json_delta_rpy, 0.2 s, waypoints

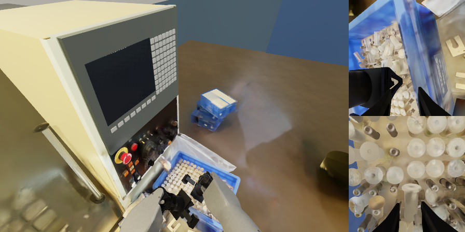R 577 -33 127, 16 21 -96, 82 -57 1, 25. L 479 9 228, 18 -55 -81, -58 61 -54, 32. Base. Camera 155 61 1049, 76 1 -65, -1 -100 -3

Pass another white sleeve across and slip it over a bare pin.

{"right": {"position": {"x": -0.5, "y": 0.2, "z": -1.6}, "grip": 0.27}, "left": {"position": {"x": 0.0, "y": -0.1, "z": 0.2}, "rotation": {"roll": -0.1, "pitch": -0.1, "yaw": 0.0}, "grip": 0.36}}
